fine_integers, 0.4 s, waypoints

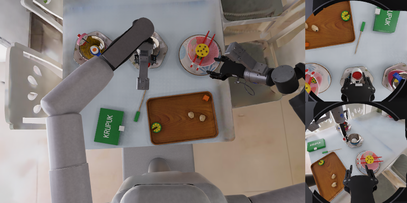R 450 -224 202, 41 58 -70, 81 -58 0, 52. L 512 37 102, 1 0 -100, 9 100 0, 46. Camera 201 25 1012, 15 -1 -99, -6 -100 0
45007,-22377,20179,-23225,-11917,-9696,5180,51197,3697,10243,1445,31324,-26,4563

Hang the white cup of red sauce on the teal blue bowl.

44994,-22368,20161,-23243,-11905,-9691,5232,51466,3691,8234,1337,31323,-25,0
